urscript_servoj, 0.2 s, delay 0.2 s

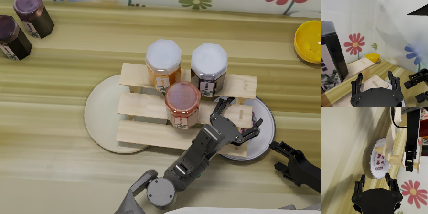R joints -39 29 8 -116 -64 -33 29, 290 -194 73, 53 53 -66, 55 37 75, 59. L joints 7 13 45 -88 -8 -19 1, 376 -107 134, 73 -68 3, -68 -73 6, 72. Camera 119 65 894, 32 2 -95, 5 -100 0
servoj([-0.6780, 0.5110, 0.1348, -2.0264, -1.1139, -0.5730, 0.5028]) # right
rq_move(47) # right
servoj([0.1242, 0.2273, 0.7897, -1.5304, -0.1455, -0.3268, 0.0124]) # left
rq_move(0) # left

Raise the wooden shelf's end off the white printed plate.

servoj([-0.6741, 0.5105, 0.1225, -2.0023, -1.1650, -0.5811, 0.4470]) # right
rq_move(61) # right
servoj([0.1059, 0.1805, 0.7835, -1.4967, -0.1249, -0.3162, 0.0580]) # left
